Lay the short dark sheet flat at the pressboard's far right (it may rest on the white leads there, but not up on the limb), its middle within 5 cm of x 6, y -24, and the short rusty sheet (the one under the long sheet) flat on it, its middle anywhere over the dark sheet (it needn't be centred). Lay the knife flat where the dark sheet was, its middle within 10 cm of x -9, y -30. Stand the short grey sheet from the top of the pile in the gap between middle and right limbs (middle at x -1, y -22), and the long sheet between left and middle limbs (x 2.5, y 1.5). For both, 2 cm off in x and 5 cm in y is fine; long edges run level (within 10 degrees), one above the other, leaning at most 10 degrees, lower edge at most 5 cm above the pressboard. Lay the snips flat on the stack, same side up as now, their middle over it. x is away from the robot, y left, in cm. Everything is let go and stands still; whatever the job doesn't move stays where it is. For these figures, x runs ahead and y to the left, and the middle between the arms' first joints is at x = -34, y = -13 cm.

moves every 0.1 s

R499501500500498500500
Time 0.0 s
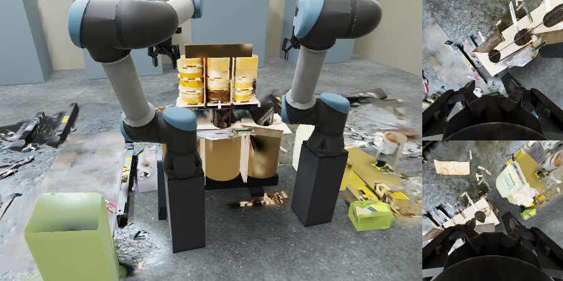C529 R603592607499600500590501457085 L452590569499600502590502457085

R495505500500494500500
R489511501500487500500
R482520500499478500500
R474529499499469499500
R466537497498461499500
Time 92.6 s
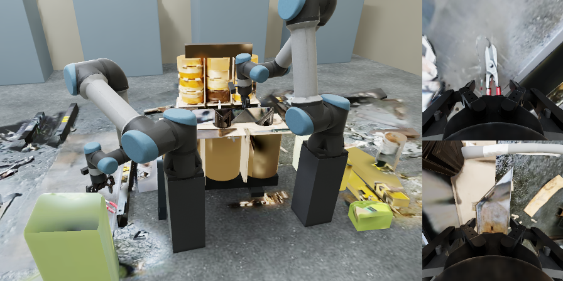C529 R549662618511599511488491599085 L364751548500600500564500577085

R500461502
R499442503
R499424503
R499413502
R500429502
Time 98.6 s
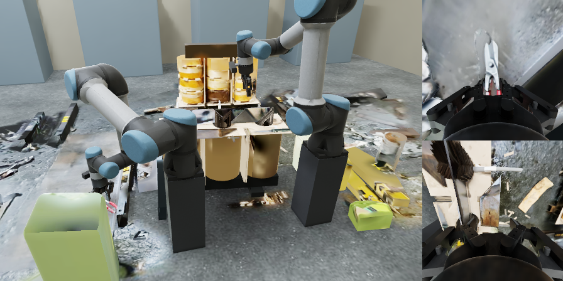C529 R548636619511599511488490599085 L365757547500600500563500578037

L500500501500500500463
L500500500500500500463
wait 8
L500498500
L499496500
L496481500
L493466500
L493468499
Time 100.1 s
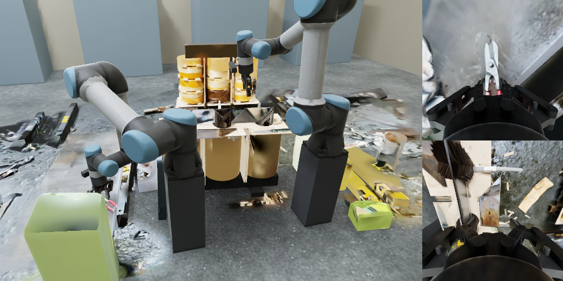C529 R548636619511599511488490599085 L364753547500600500563500578037

L495474499
L497484499
L499492499
L499496499
L499498499
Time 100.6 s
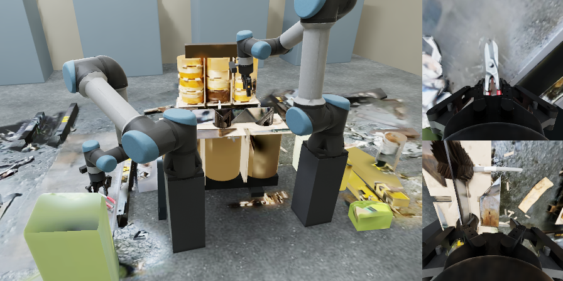C529 R548636619511599511488490599085 L364748547500600500563500578037

hold
hold
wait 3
L501477501
L501454501
L505433501500495500490
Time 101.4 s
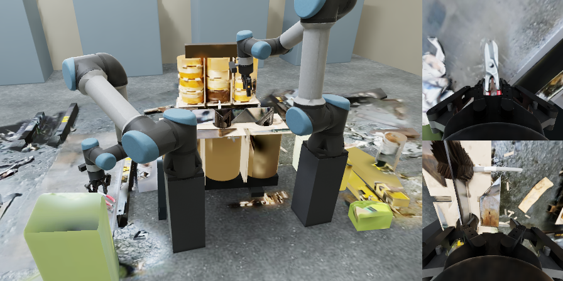C529 R548636619511599511488490599085 L363743546500600500563500578037

L510418502500490500490
L514411502500485500490
L513430502500487500490
L515429502500486500490
L516426502500485500490
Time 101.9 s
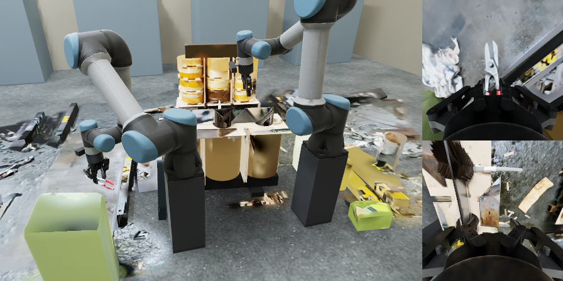C529 R548636619511599511488490599085 L366720547500600500553500585037

L518419503500483500490
L519412503500481500490
L516431503500485500490
L516429503500485500490
L517427503500485500490
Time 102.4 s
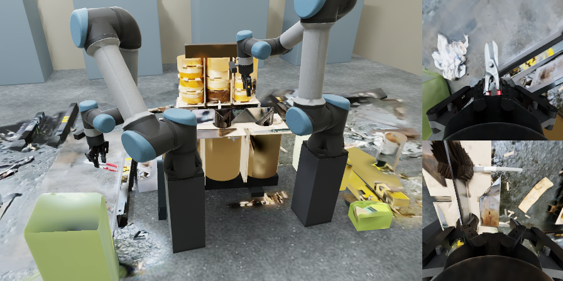C529 R548636619511599511488490599085 L371697547500600500537500593037

L518420503500483500490
L519413503500481500490
L516432502500485500490
L516430502500485500490
L517427502500485500490
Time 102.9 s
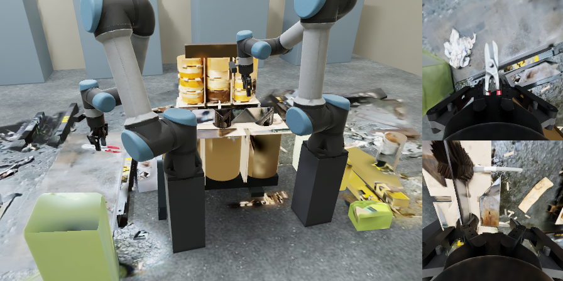C529 R548636619511599511488490599085 L375674548500600500521500598037

L518419503500483500490
L519412503499481500490
L515431503500485500490
L515428504500485500490
L515425504500484500490
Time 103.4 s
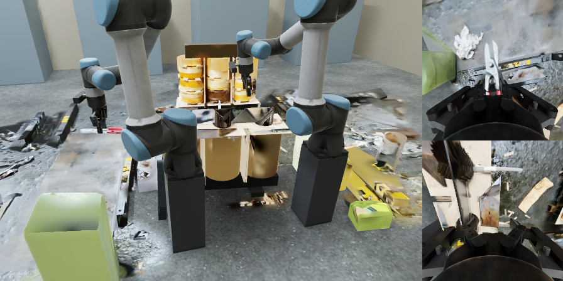C529 R548636619511599511488490599085 L380651548500600500503500600037

L516418505500483500490
L513434504500486500490
L510452504500490500490
L506472503500495500490
L503485503
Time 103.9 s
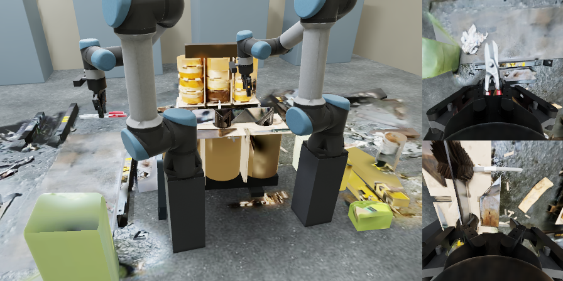C529 R548636619511599511488490599085 L384634548501600499490501600037

L501492503
L500496504
L500498503
L500499503
hold
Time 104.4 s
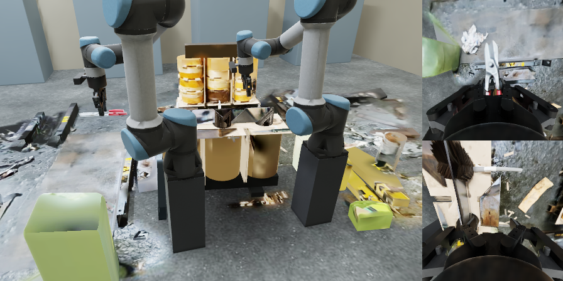C529 R548636619511599511488490599085 L384633549500600499490501600037

hold
hold
L503501502
L511502509
L524502520
L541504532
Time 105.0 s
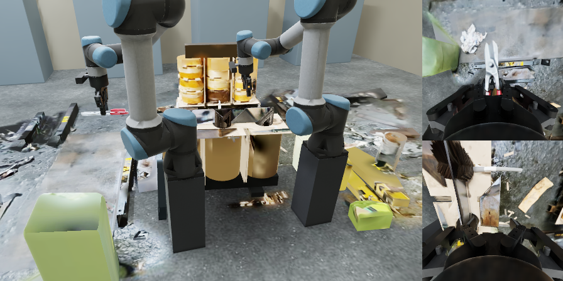C529 R548636619511599511488490599085 L386632552500600500490500600037

L559505542
L578506550
L595507553
L610509552
L623510547
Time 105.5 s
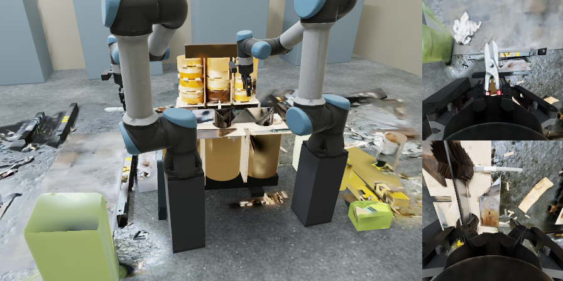C529 R548636619511599511488490599085 L409634567500600500490500600037

L598509533
L604510525
L609511517
L619512509
L627514500
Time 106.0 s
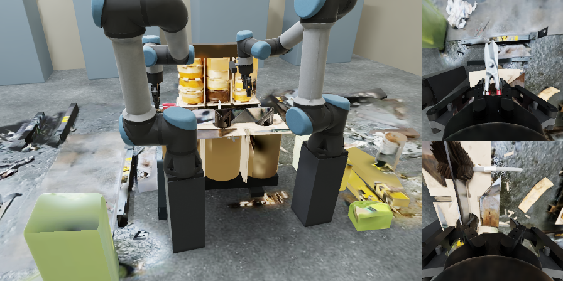C529 R548636619511599511488490599085 L443636576500600500490500600037

L627515489
L621515480
L611516472
L598515467
L583514464
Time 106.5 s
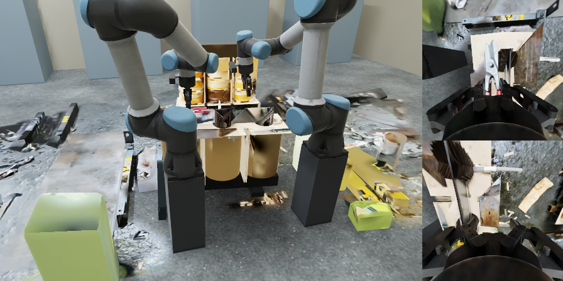C529 R548636619511599511488490599085 L478640572500600500490500600037

L568513465
L553511469
L537509476
L522507484
L512505490
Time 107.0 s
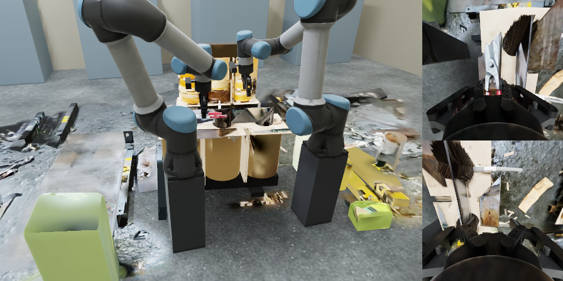C529 R548636619511599511488490599085 L494643564500600500490500600037

L505504494
L501503496
L499502497
L499502498
L499502498
L499502499
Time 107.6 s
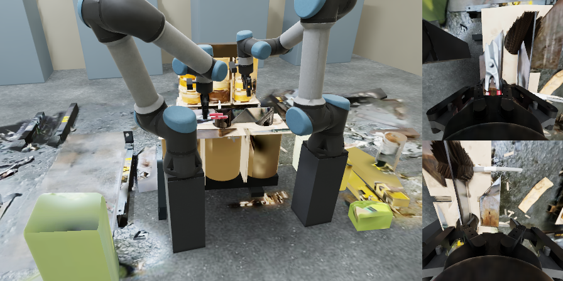C529 R548636619511599511488490599085 L495643563500600500490500600037

hold
hold
L500506500
L500511500
L500516500
L500520500
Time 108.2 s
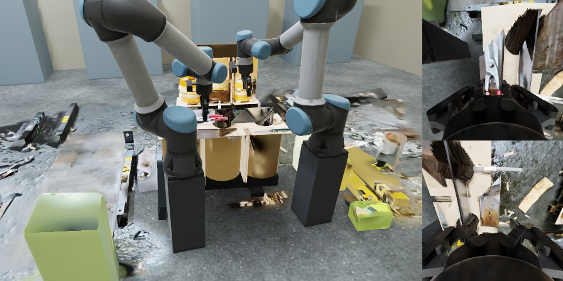C529 R548636619511599511488490599085 L495646563500600500490500600037

L500522500
L500523500
L500523500
L500523500
L500523501
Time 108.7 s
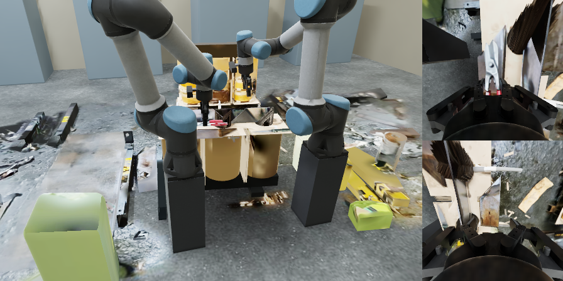C529 R548636619511599511488490599085 L495652563500600500490500600037

L500523501
L500524501
L500524500
L500520500
L500516500
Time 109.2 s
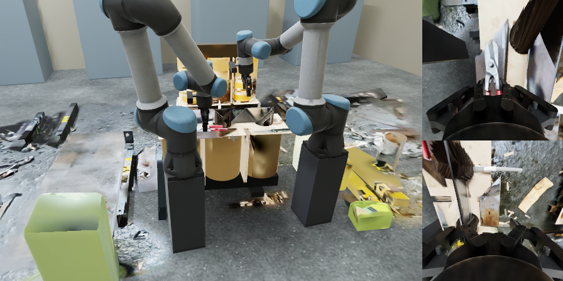C529 R548636619511599511488490599085 L495659563500600500490500600037

L500512500
L500509500
L500506500
L500504501
L500502501500500500519
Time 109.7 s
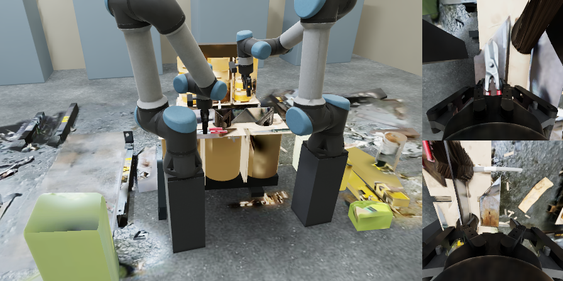C529 R548636619511599511488490599085 L495662563500600500490500600037

L500501501500500500519
L500501500500500500519
L500500500500500500519
L500497500500500500516
L500494500
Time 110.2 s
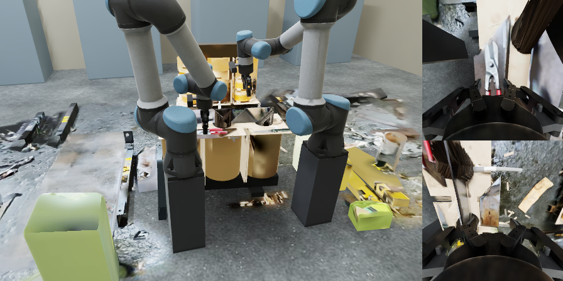C529 R548636619511599511488490599085 L495662563500600500490500600056

L500487500
L500481501
L500464501
L501450501
L501437501
